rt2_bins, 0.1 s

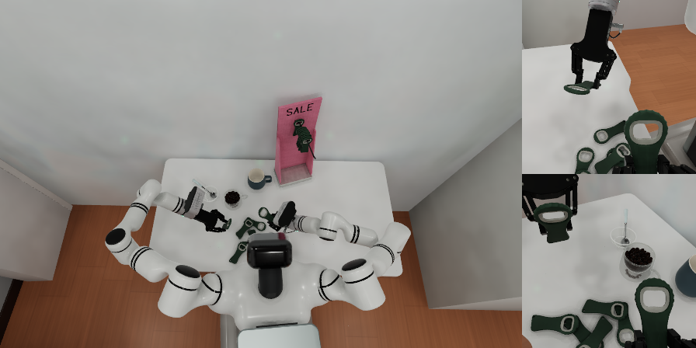R 299 -27 204, 37 51 -78, 85 -52 7, 30. L 271 172 233, -18 -72 -66, -97 25 -1, 29. Camera -107 21 1411, 46 0 -89, -3 -100 -1

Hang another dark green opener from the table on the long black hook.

0 136 117 143 145 116 115 255 128 128 128 128 128 128 255
